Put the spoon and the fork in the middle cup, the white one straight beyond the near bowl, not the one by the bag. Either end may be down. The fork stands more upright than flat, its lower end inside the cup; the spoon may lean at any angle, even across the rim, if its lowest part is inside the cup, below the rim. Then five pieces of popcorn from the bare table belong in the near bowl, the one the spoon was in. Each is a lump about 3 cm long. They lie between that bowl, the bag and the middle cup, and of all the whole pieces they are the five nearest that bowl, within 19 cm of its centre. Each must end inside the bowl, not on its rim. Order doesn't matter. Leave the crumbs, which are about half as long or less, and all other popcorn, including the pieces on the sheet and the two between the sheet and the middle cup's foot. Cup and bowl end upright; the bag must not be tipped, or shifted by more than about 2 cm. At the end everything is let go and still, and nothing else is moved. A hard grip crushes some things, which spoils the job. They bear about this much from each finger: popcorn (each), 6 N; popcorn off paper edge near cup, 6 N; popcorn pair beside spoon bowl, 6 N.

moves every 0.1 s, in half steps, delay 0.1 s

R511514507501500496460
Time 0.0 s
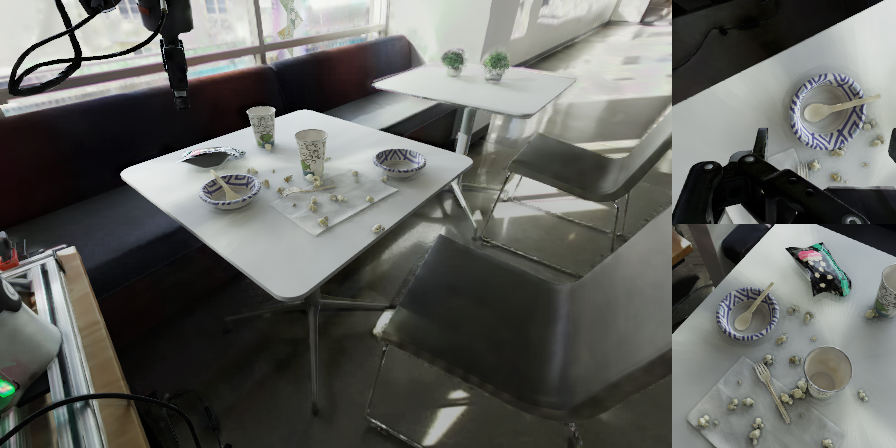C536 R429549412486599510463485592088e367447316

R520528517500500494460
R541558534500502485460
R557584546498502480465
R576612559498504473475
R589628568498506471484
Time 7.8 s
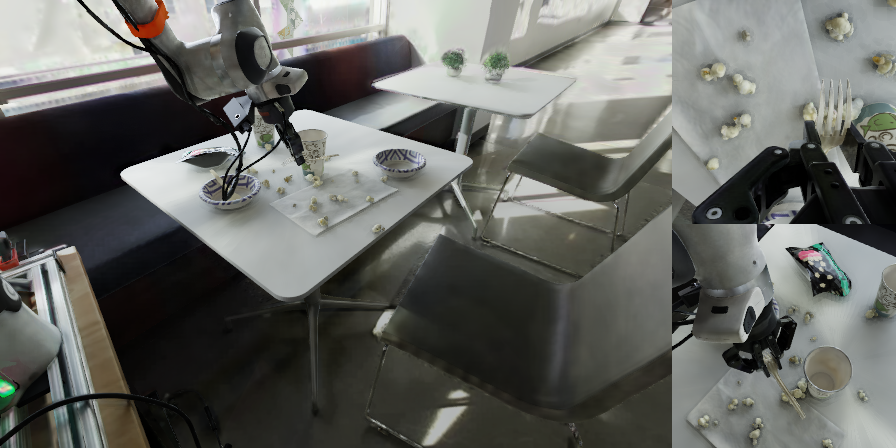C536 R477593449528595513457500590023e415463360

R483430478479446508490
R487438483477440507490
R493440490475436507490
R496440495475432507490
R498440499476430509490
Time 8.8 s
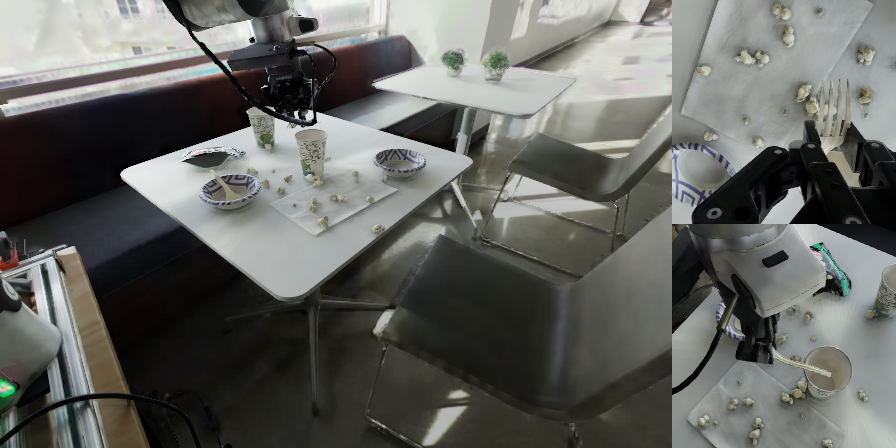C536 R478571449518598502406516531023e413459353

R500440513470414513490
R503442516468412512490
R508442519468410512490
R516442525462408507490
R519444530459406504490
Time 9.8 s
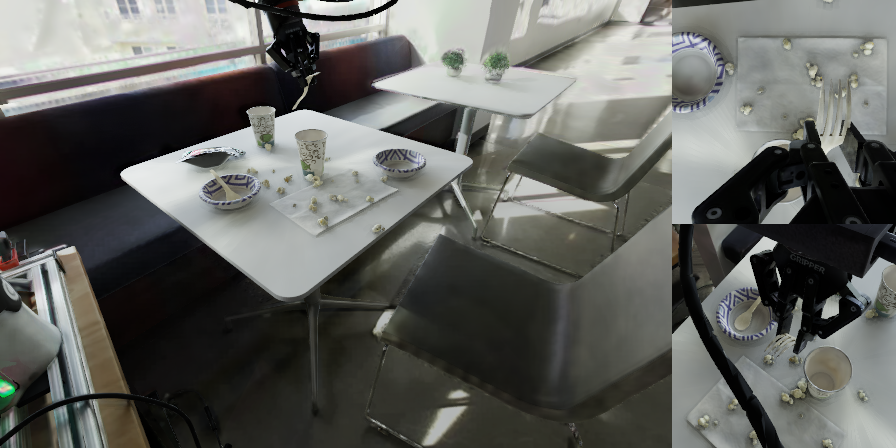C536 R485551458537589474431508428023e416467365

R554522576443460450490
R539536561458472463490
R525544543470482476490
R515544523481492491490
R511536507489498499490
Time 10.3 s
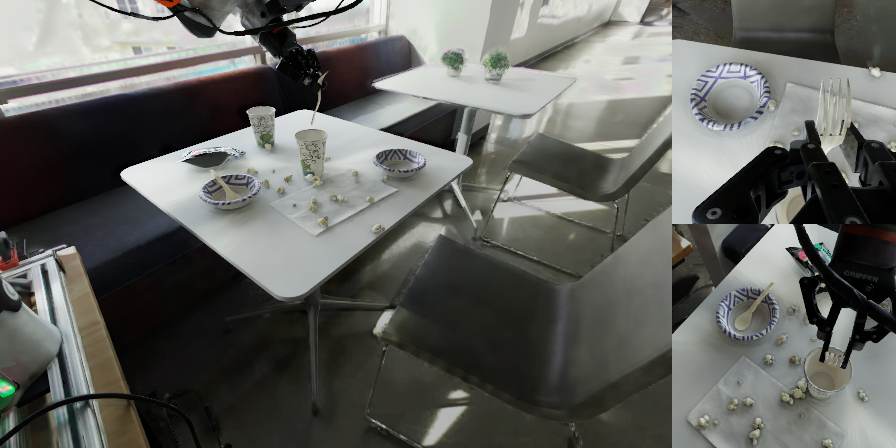C536 R491558470567566465451503413023e414481382

R501548504494500502490
R491564505
R484582509
R479596514
R482592516
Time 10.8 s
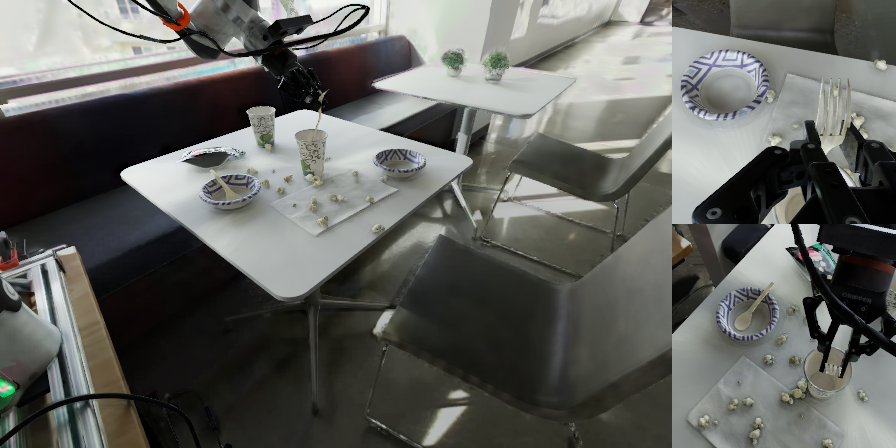C536 R490570470567564463451500413023e415488386

R486582515
R491564513
R493550512
R495540512
R497534511
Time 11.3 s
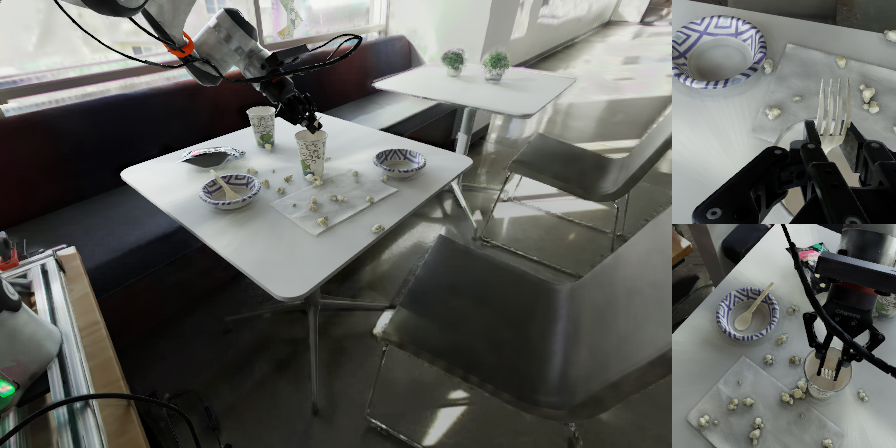C536 R487584472568563462451500413023e415495390

R498522509
R500512506
R502504506
R502500506
R502498506
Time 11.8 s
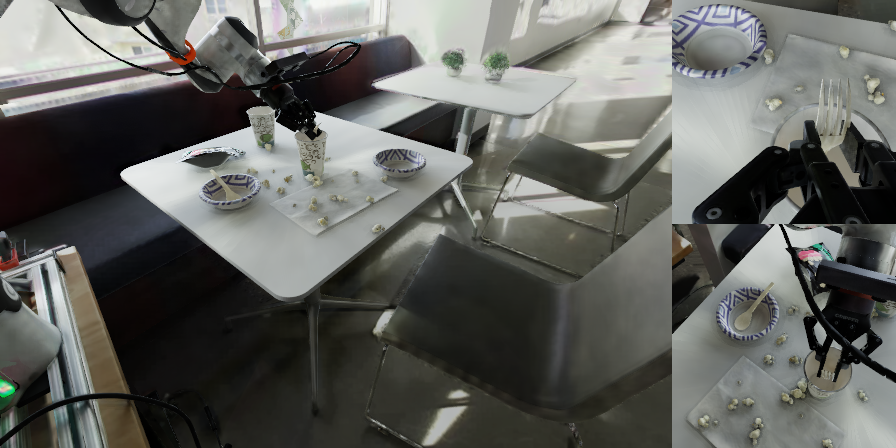C536 R487588472568563462451500413023e415497391

R501500504
hold
hold
hold
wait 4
R498500499499500502514
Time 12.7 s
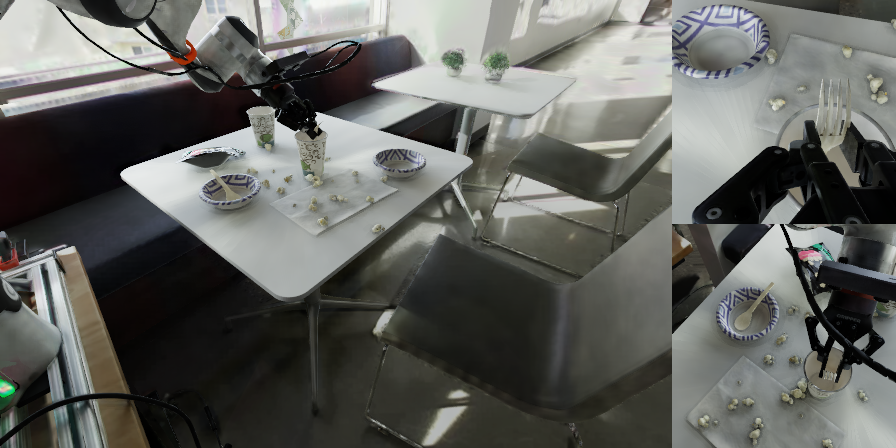C536 R487588473568564463451501413023e415497391

R499500498499500502510
R499500498499500502510
hold
hold
hold
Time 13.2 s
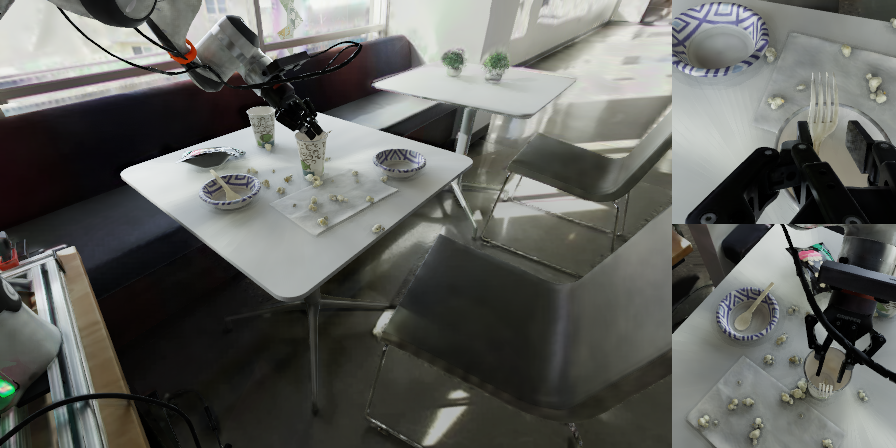C536 R487588473567564463451500413033e415497391

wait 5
R489486505
R478472511
R440466509504506505500
R403462504507510510500
R364476486514516519500
R340490468519522523500
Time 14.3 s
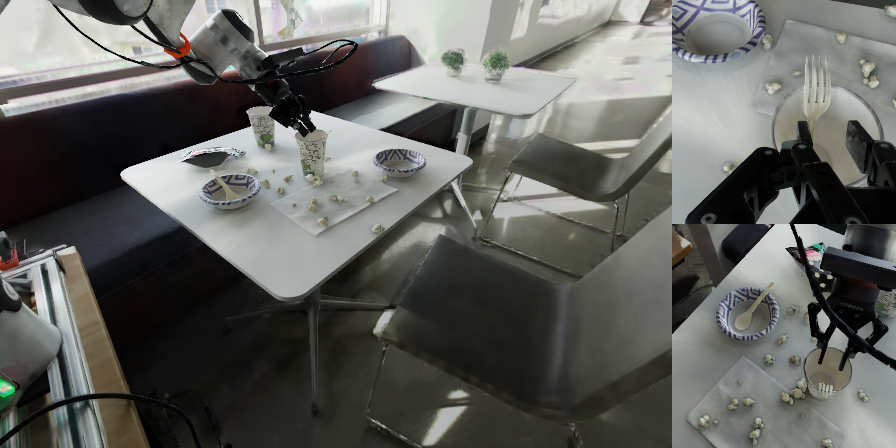C536 R480587476563569463450500414033e413496391

R328506449522526525500
R326514435522528525500
R329520430524526526500
R333522429526526526500
R336522426526528526500
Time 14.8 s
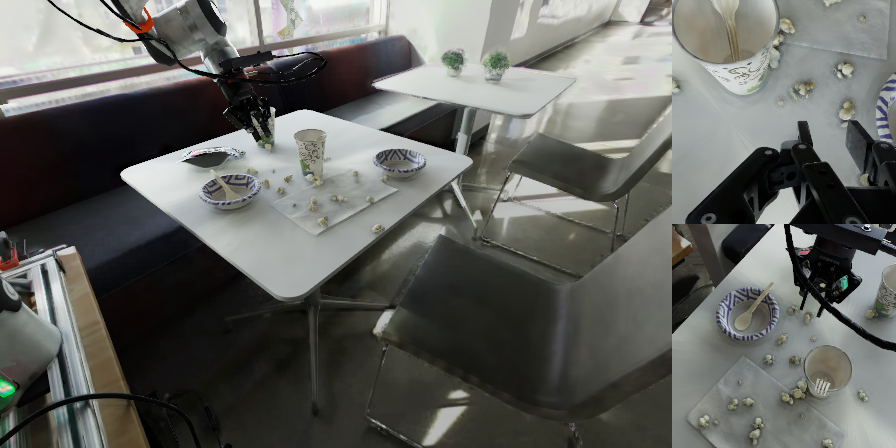C536 R448590473542584465437499422033e410485387

R337522423526528526500
R360532423523524520500
R384540424522522517500
R425542430515516510500
R457540438510512505500
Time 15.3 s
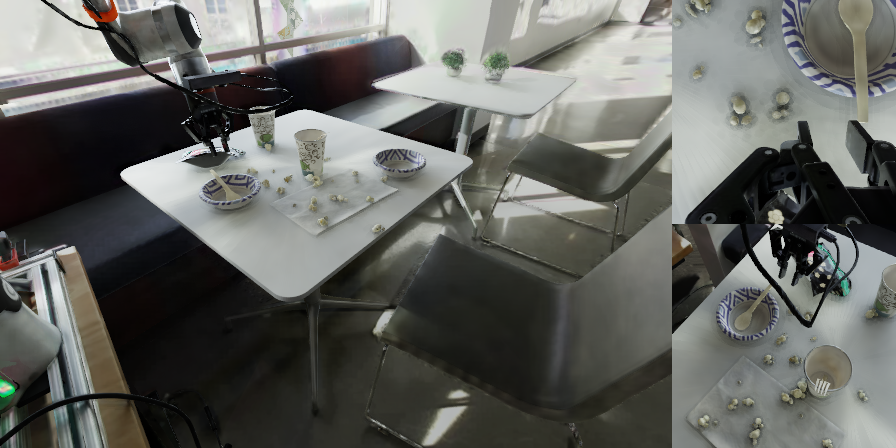C536 R422598465522594474427498432033e410476380

R479522452506508500500
R490504465504506499500
R493492475503504497500
R494486479503504495500
R492484479
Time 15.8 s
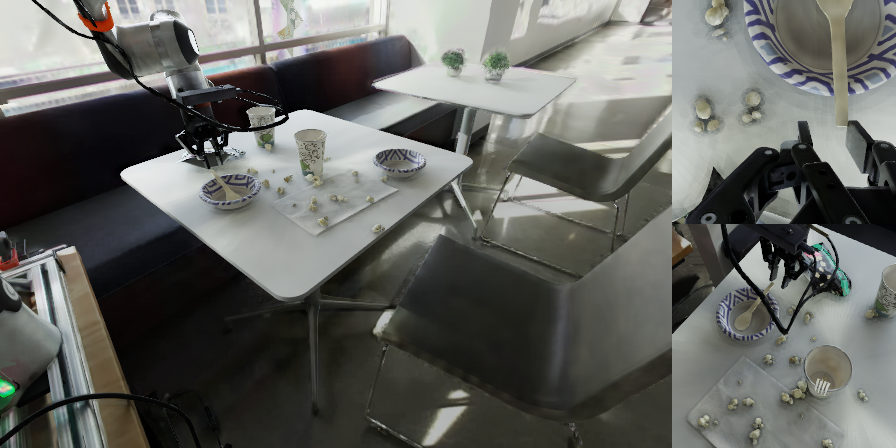C536 R419604461518595476425497434033e411474378

R492486479
R492488479
R495492485
R499496490
R503500497
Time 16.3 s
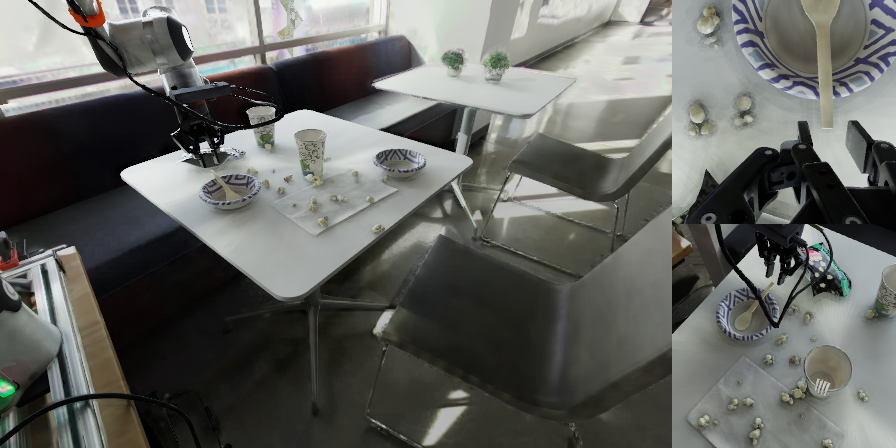C536 R417602459519595476424499435033e410472376

R504504501
R504504505
R502504506
R502504506
R500504506
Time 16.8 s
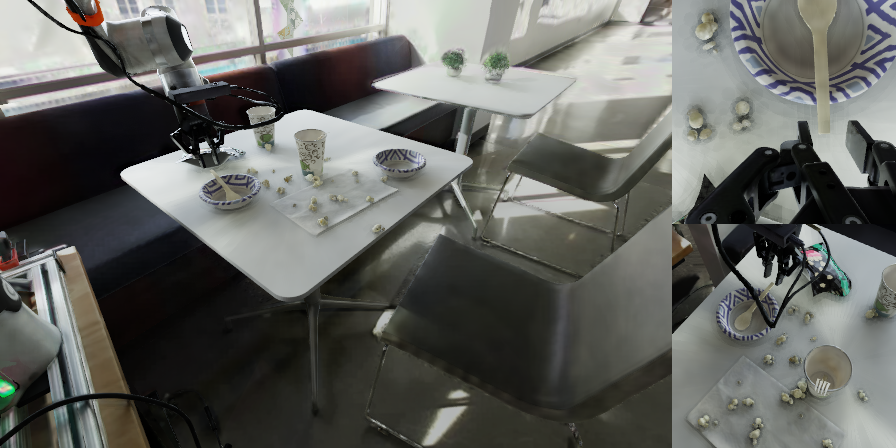C536 R418602458520595476424500436033e409471375

R500504506
R499504504
R499504504
R499504504
R499504504
R499504504
R500502506
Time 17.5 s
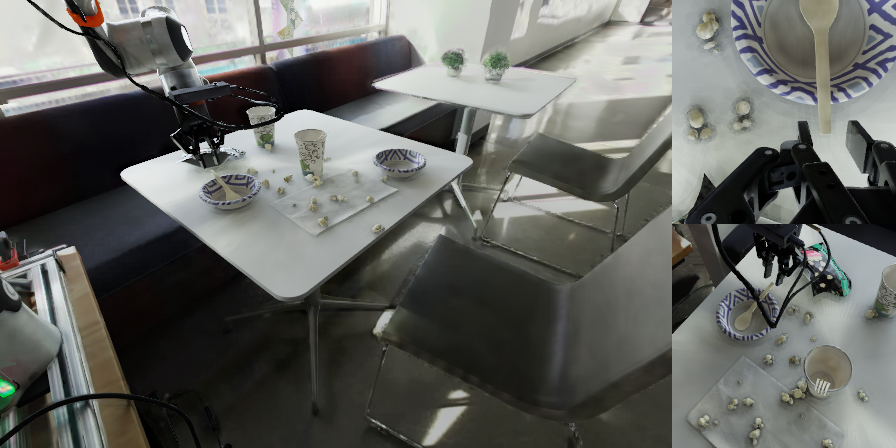C536 R418602458520595476424500435033e410471375

R499500504
hold
hold
hold
hold
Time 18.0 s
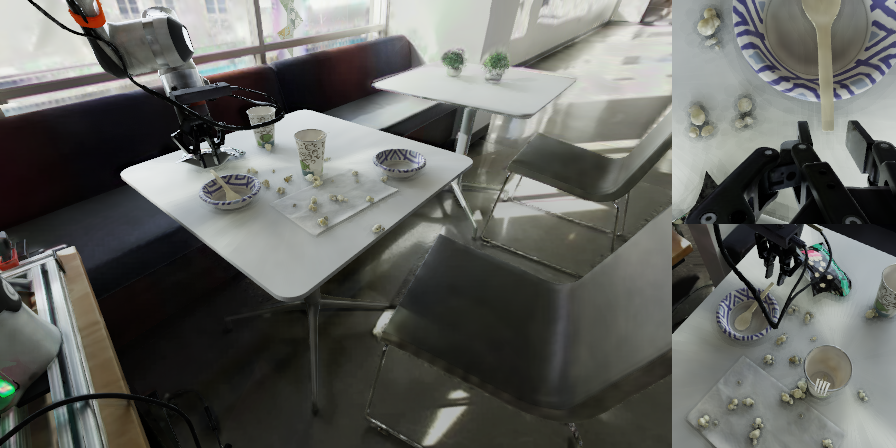C536 R417602459520595476424500435033e410472375

hold
R500498494
R500498487
R500500487
R500502487
R500502487
R500504487
R500504487
R500504487
R502504487
R502504487
R505510488
R507514489
R508514491
R508518493
R509520495
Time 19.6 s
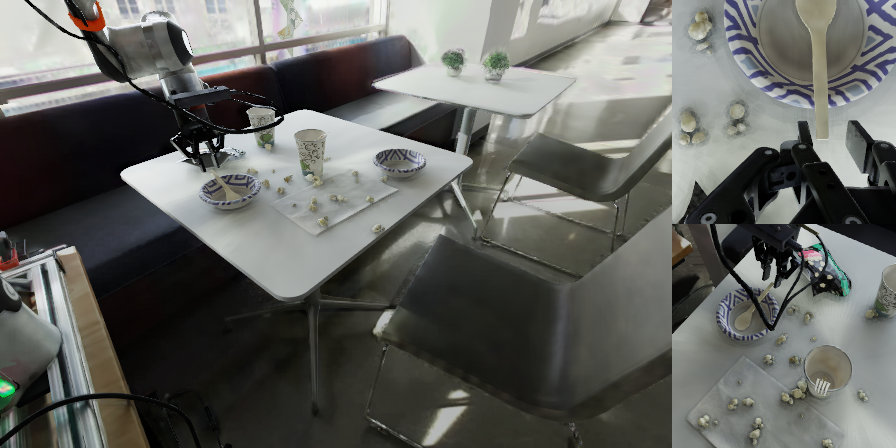C536 R417604457520595476424499435033e410472376

R508518498
R508516498
R506512500
R504510501
R505506503
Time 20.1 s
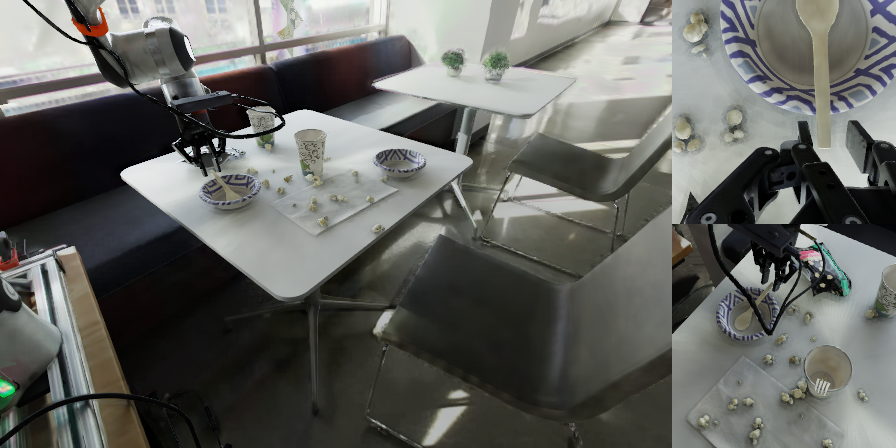C536 R418607456520595475424499435033e411472376

R505506503
R505504503
R505504503
R504504501
hold
hold
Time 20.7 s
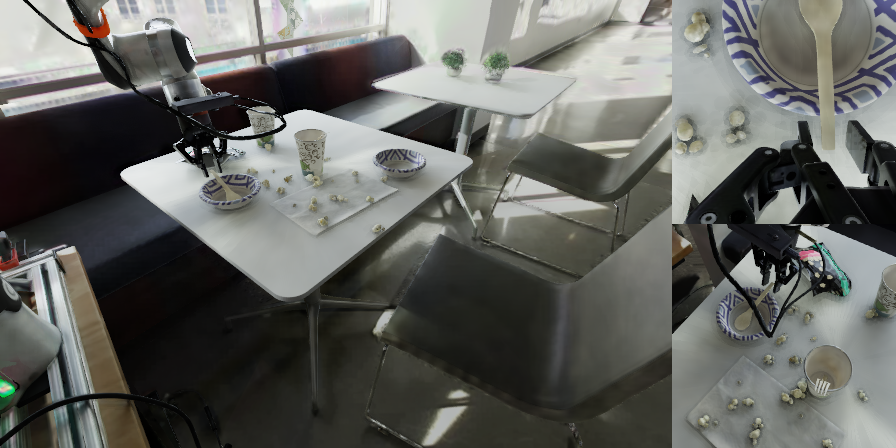C536 R419607456520595476424500435033e411473376

hold
hold
hold
R498498501500498500467
R498498501500498500467
R498498501500498500471
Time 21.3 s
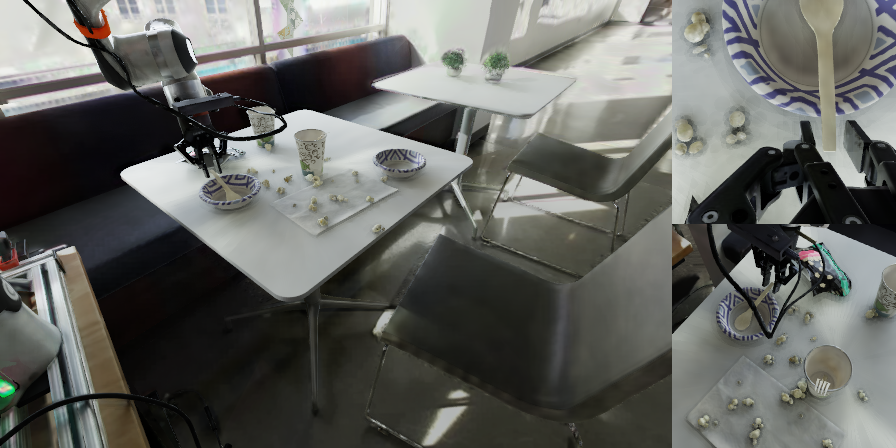C536 R419608456520595476424500435025e411473376

R498498501500498500480
R498498501500498500490
R498498501500498500492
R498498501500500500492
R498498501498500501492
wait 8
R502480499503506503492
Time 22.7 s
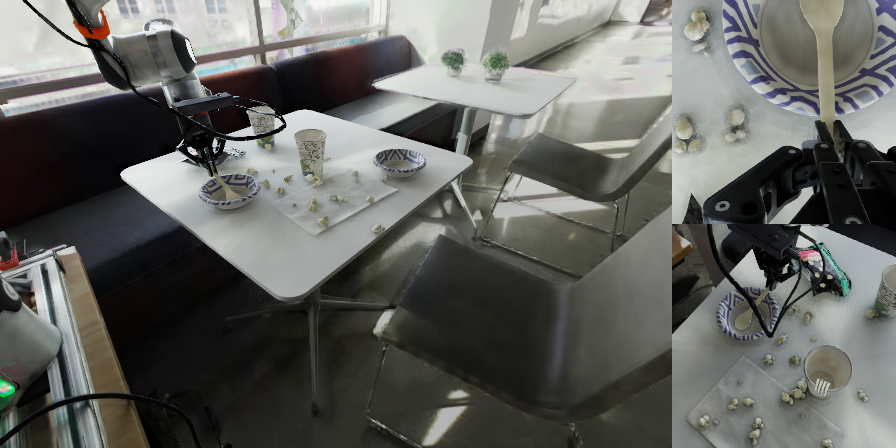C536 R419608456520595476424500435008e411473376

R502462499506512505492
R516430504516528506492
R533402505527544507492
R557386510540564503492
R578386510550576500492
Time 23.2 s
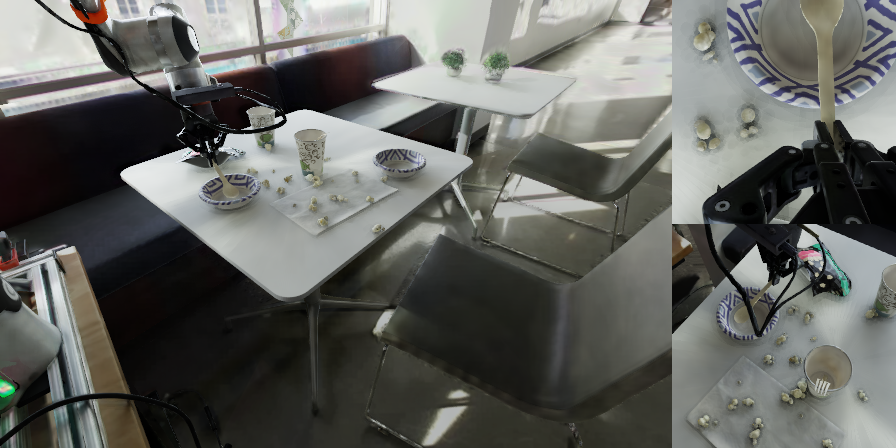C536 R420599459514597481416501446008e410469372

R587394505556586498492
R588402501557588496492
R587406499557590496492
R587408499557592496492
R585410500555590496492
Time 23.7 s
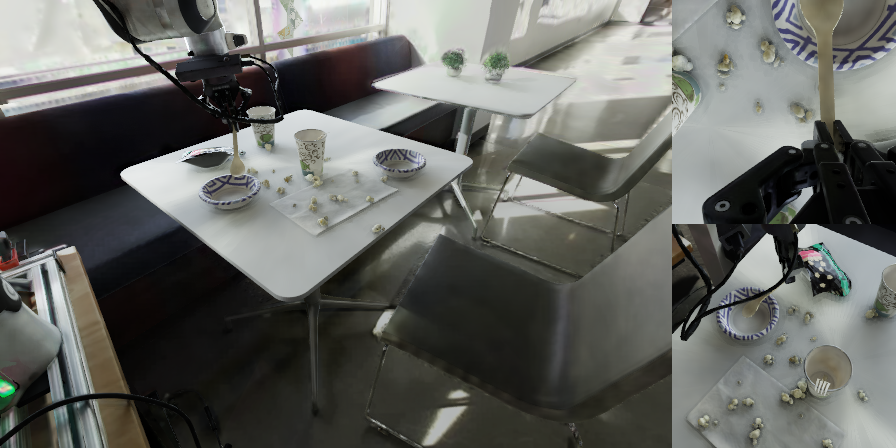C536 R437580465511599509401511497008e407459359

R585414498555588494492
R576424496548578494492
R570436496542570494492
R562448496535558492492
R556456500530552489492
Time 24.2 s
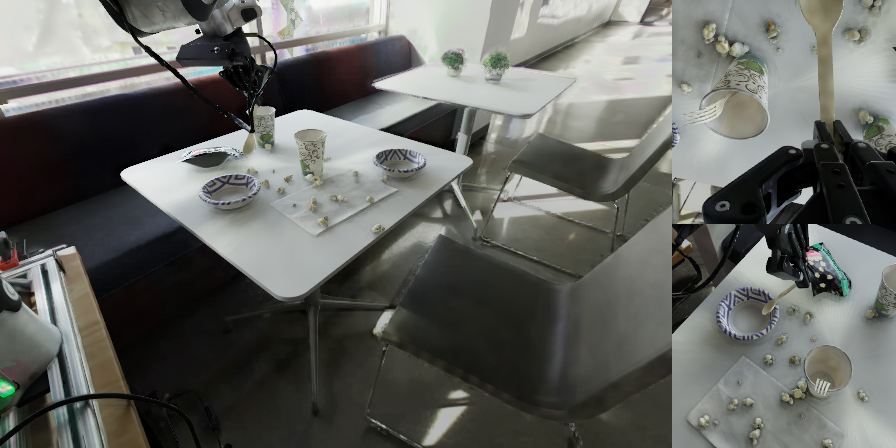C536 R453564468524592530412507547008e401454352

R552464501526546488492
R551466502524544489492
R552468507521542487492
R555466511521540486492
R560468513520540484492
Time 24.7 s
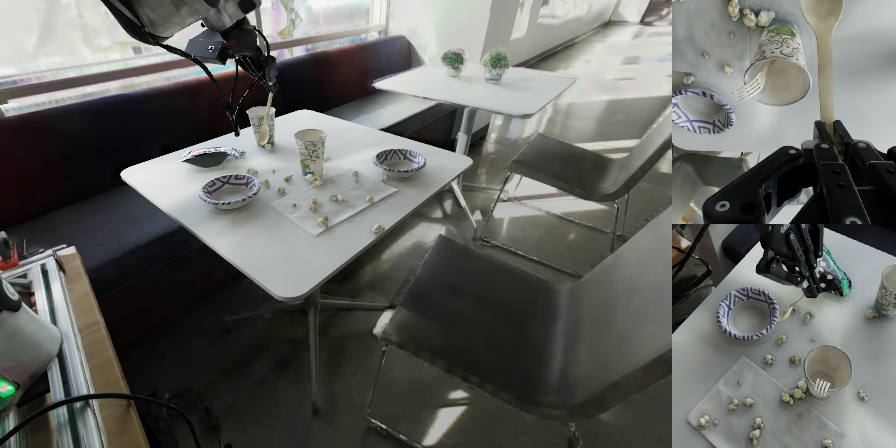C536 R463557469540585534429505571008e400453351

R565472516518540482492
R572476518517544480492
R580478522517546478492
R588478528518552476492
R598478534519556473492
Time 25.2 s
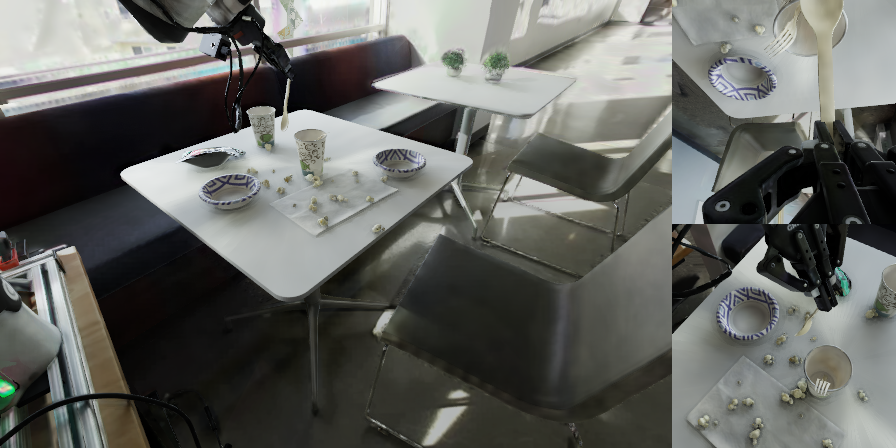C536 R475550471559575529451504587008e400454354

R582500532518548478492
R565524531516536483492
R540548523509522489492
R524560516507512494492
R511576509503506497492
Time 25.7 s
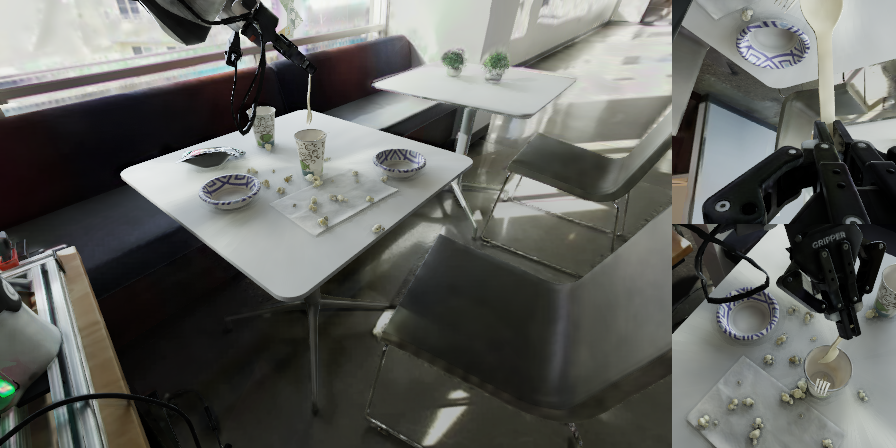C536 R487550474573566519474501597008e403459362

R504588505
R499604502
R494614502
R494610502
R492602502
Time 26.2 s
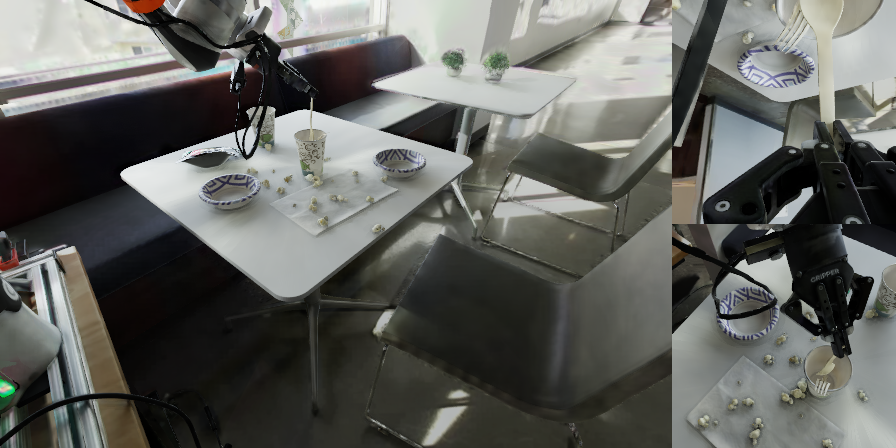C536 R487564474574565517477502597008e406464368

R495584504
R495570506
R498558507
R498554509
R498542509
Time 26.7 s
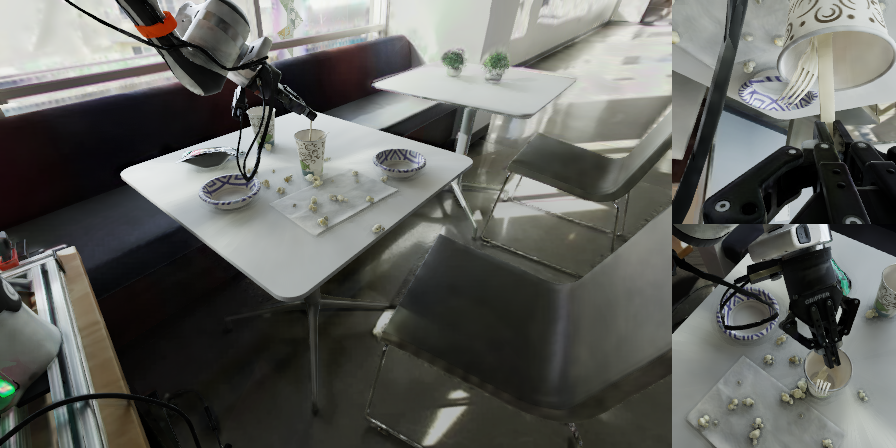C536 R485577474575565516478502597008e408468372

R498532509
R498522509
R500518506
R499514504
R501512502
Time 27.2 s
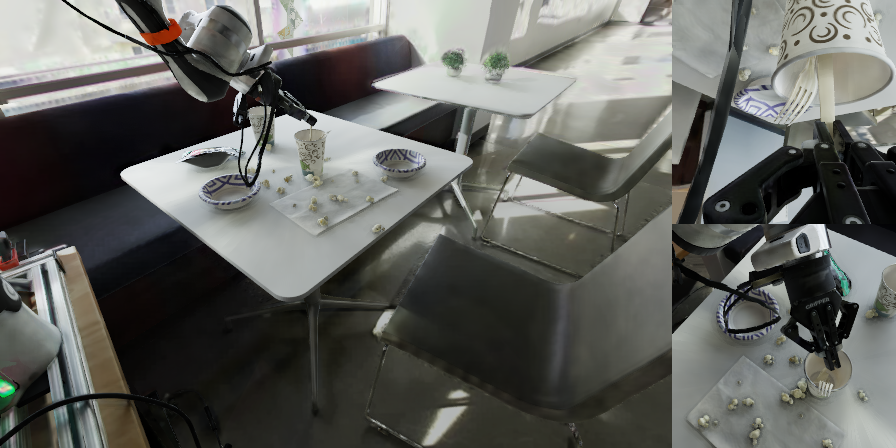C536 R485580474574565517477501597008e408469374

R501506502
hold
hold
hold
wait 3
R499500498500500500528
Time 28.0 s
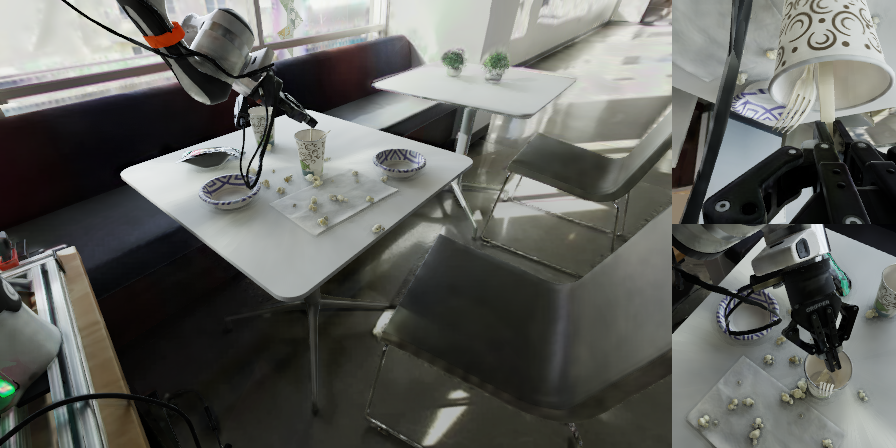C536 R485581475574565518476500597008e409470374

R499500498500500500528
R499500498500500500527
R499500498500500500518
R499500498500500500509
hold
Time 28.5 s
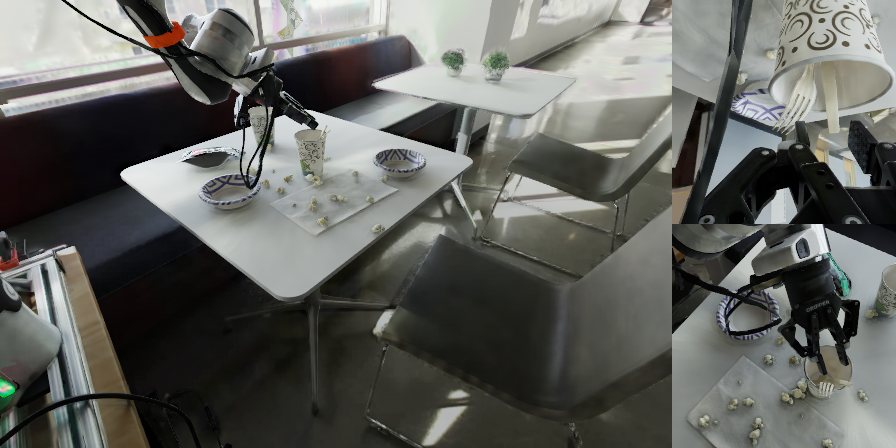C536 R485581475574565518476500597037e409470374

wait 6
R486486494
R474472491
R449460477498500507500
R428450461494502516500
R424482441489502534500
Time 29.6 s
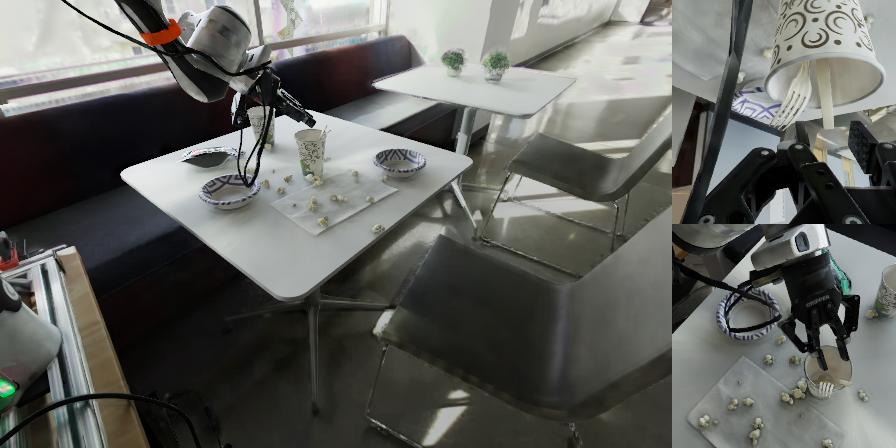C536 R483579475573565519476499597037e408469373

R430514427485500548500
R444546418483498555500
R459564418484498557500
R462572422486498558500
R460572428486498558500
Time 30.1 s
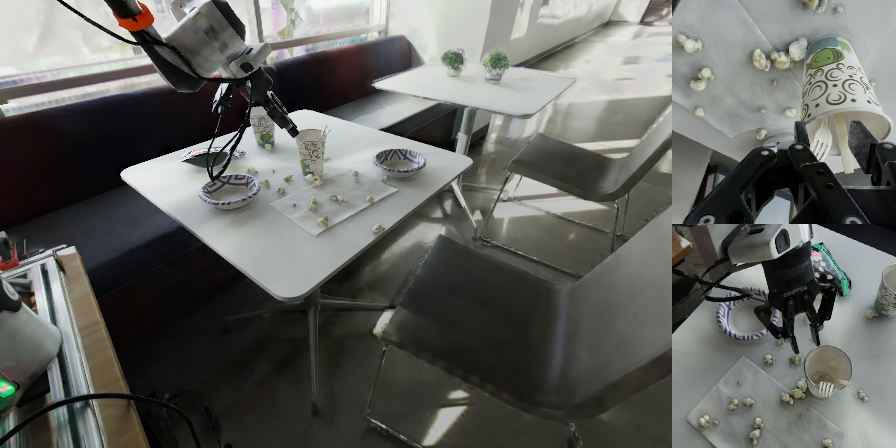C536 R473584464552585512479500598037e408464366

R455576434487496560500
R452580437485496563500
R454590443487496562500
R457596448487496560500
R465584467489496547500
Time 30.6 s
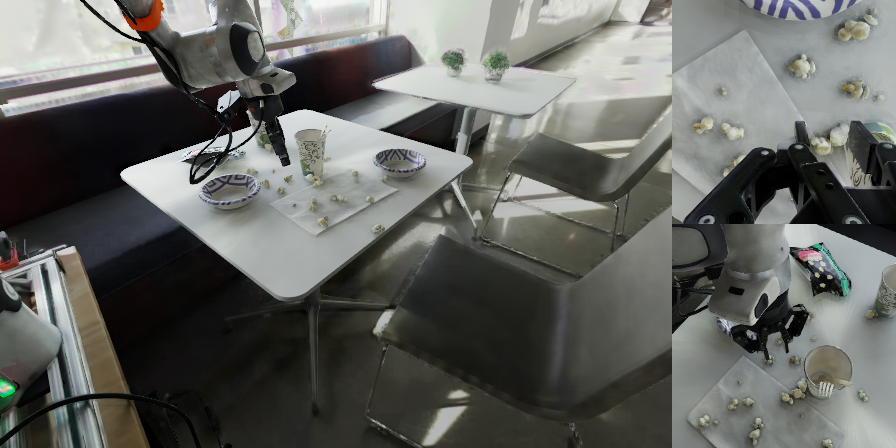C536 R467599451519598504480500598037e417466362

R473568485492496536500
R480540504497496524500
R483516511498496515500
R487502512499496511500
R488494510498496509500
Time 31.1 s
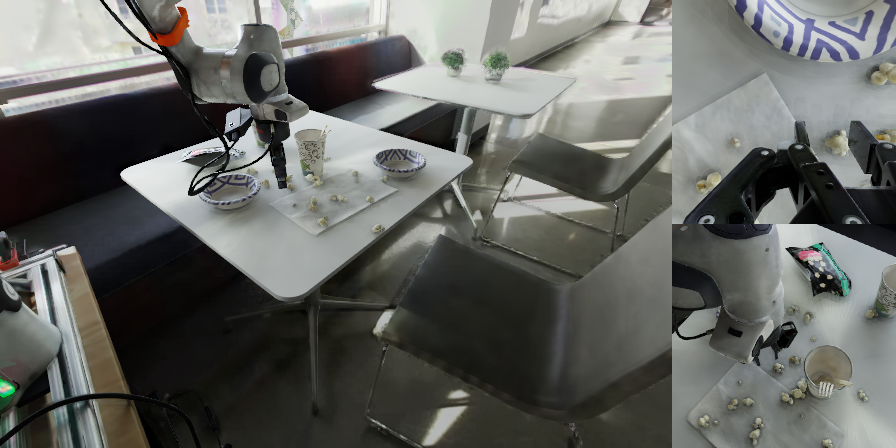C536 R464610447504600501480500598037e425471363

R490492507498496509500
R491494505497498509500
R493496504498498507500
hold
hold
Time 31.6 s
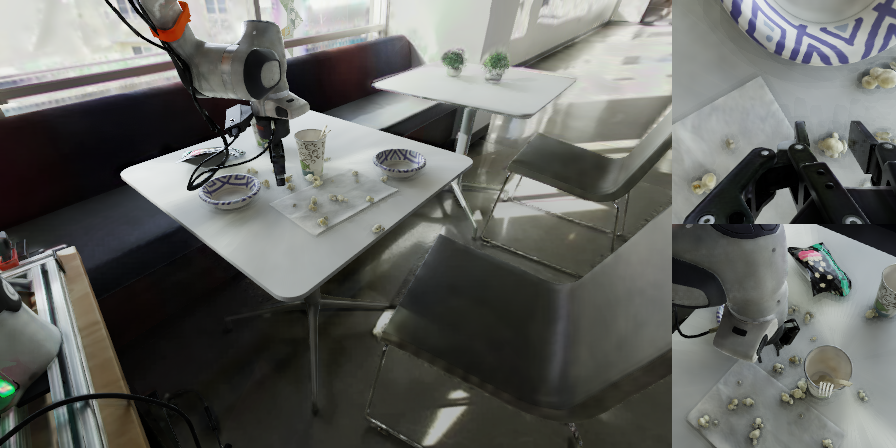C536 R463609448501600500479500598037e425471363

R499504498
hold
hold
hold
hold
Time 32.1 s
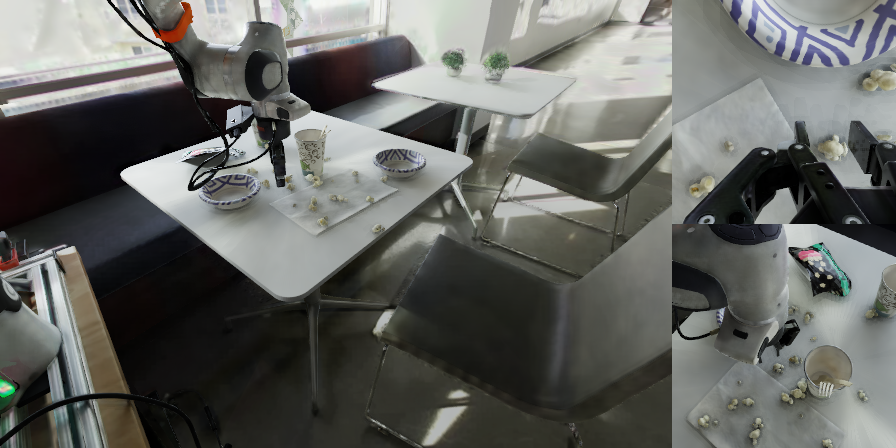C536 R463609448500600500478500598037e426472363

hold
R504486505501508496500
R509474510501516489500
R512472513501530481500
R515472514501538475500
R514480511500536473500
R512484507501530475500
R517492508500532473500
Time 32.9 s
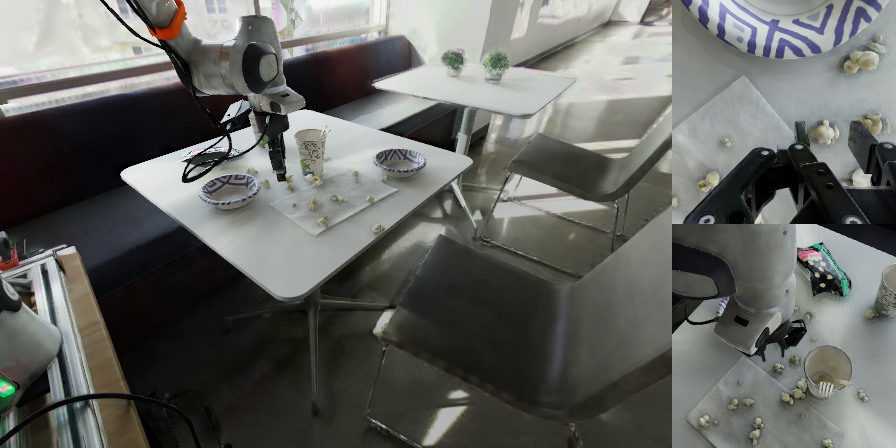C536 R464607451507600499494501600037e422471365

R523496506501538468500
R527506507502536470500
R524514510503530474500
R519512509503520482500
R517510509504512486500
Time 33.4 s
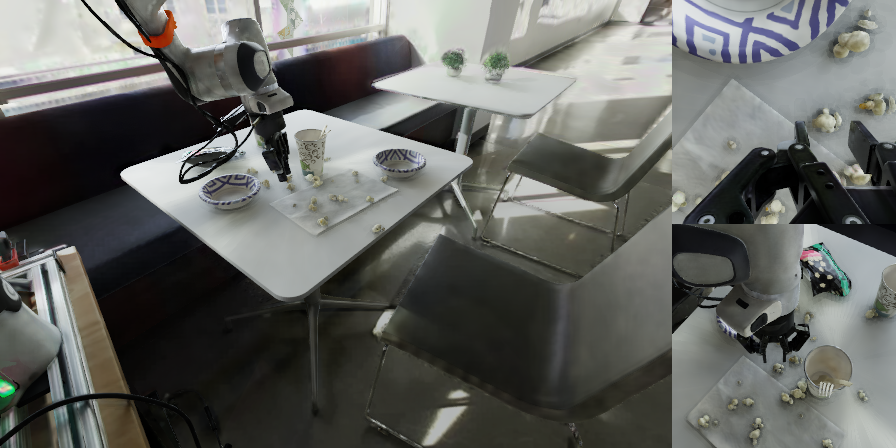C536 R466608451519598495513503599037e418471369

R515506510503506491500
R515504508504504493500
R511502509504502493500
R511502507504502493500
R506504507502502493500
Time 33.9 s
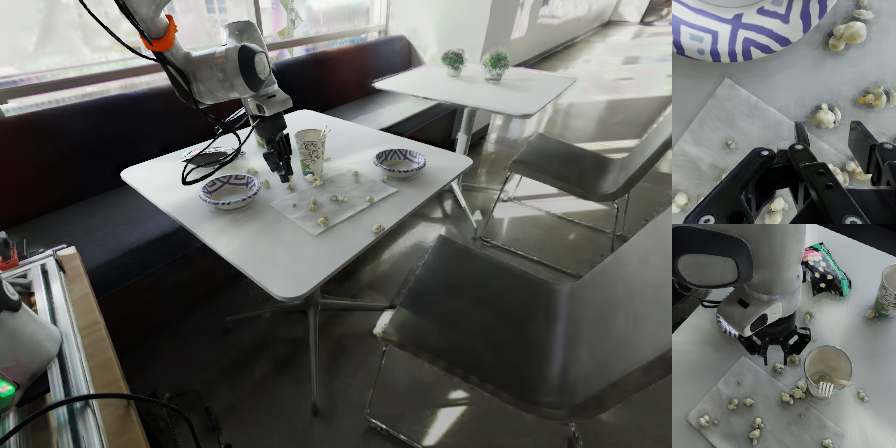C536 R468608452522597495517502599037e417472371

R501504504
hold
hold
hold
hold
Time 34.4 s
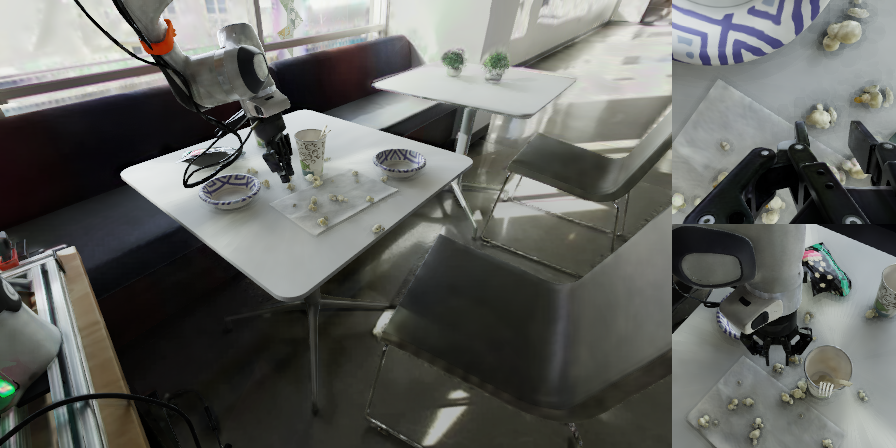C536 R468609452524597495518501598037e416472372

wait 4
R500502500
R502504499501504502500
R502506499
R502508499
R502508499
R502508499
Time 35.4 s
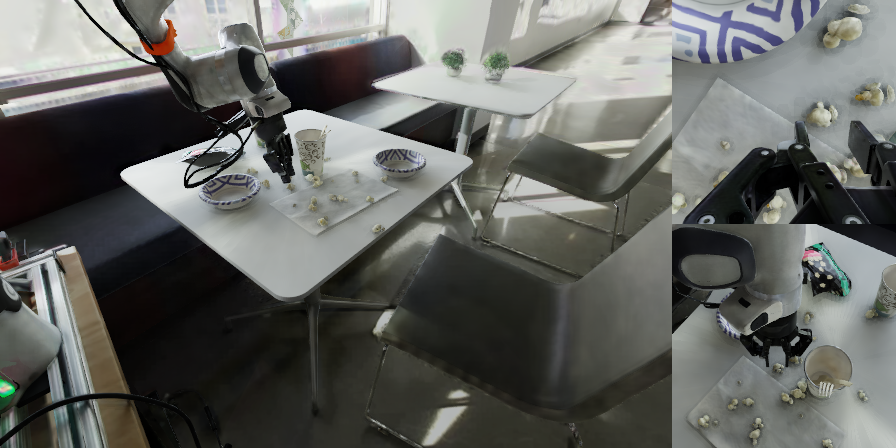C536 R468609452524597495519500598037e417472372

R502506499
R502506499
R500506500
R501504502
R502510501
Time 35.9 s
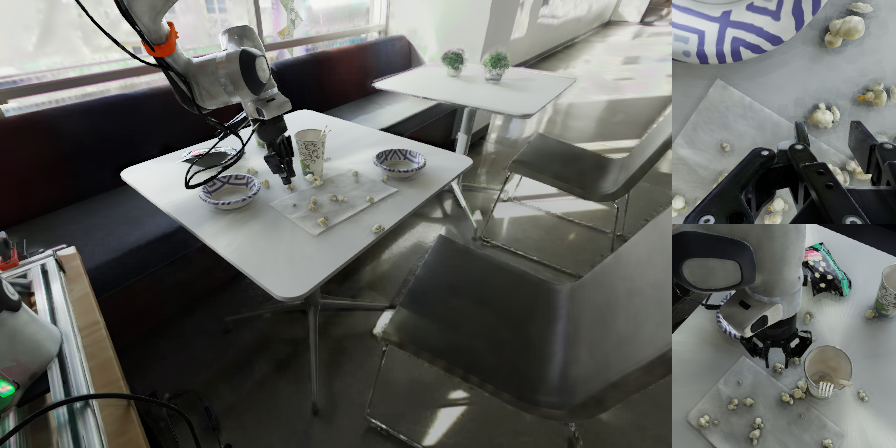C536 R469610452524597495519501598037e417473372

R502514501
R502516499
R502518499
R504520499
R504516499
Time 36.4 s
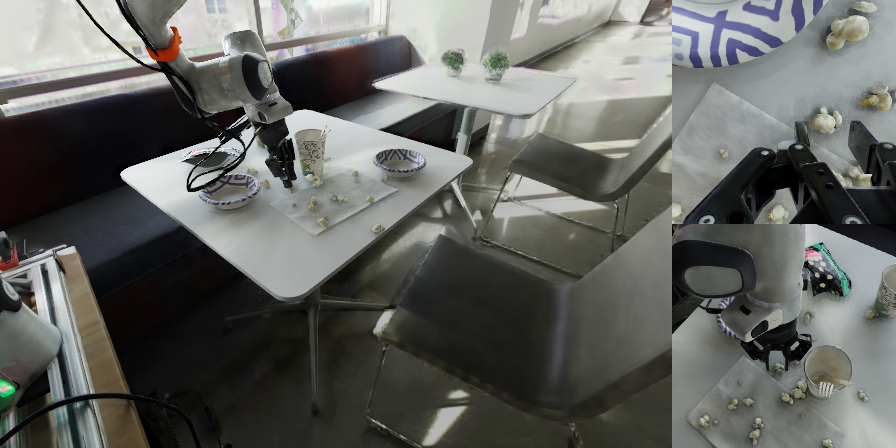C536 R469613452523597495520500598037e418474373

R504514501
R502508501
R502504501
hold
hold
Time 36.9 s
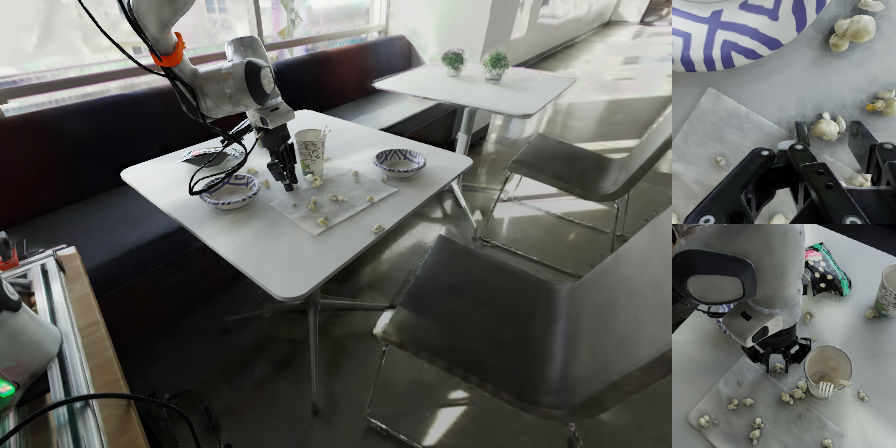C536 R470615452523597495520500598037e419476374

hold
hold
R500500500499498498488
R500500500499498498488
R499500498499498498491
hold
